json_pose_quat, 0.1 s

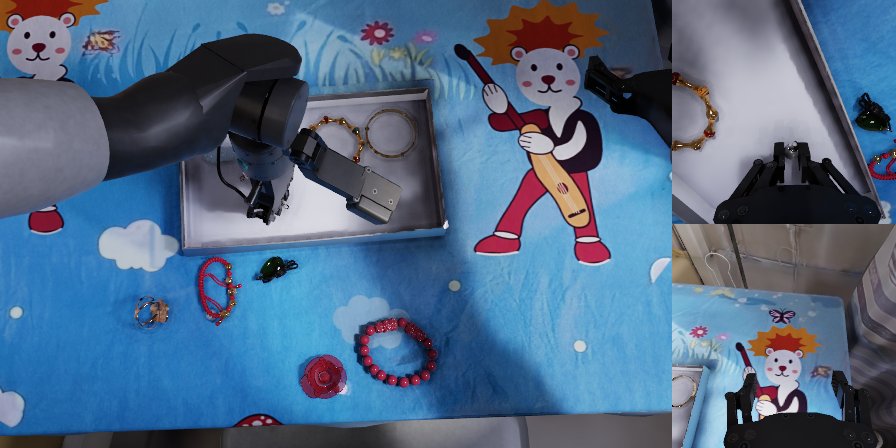R 476 -239 213, 82 8 -56, 12 -99 3, 72. L 408 118 22, -1 0 -100, -92 40 1, 12. Camera 115 59 906, 29 -1 -96, -3 -100 0
{"right": {"position": [0.476, -0.239, 0.213], "rotation": [0.015, -0.882, -0.059, -0.467], "gripper": 0.072}, "left": {"position": [0.408, 0.118, 0.022], "rotation": [0.005, 0.546, -0.838, -0.001], "gripper": 0.012}}

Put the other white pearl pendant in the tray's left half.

{"left": {"position": [0.409, 0.118, 0.016], "rotation": [0.004, 0.545, -0.838, 0.001], "gripper": 0.009}}
